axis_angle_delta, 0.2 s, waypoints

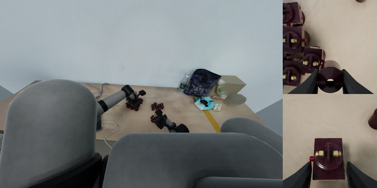R 396 -61 41, 54 54 -64, 71 -71 -1, 43. L 496 89 115, 20 -28 -94, -80 -60 0, 28. Base. Camera 62 60 702, 69 0 -72, 0 -100 0

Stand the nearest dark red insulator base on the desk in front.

right position: 0.3 0.2 0.3; rotation: 0.56 -0.82 0.11 1.9; gripper: 4.2
left position: 0.0 0.1 0.0; rotation: 0.88 -0.20 0.43 0.4; gripper: 2.2
base: 0.0 0.0 0.0
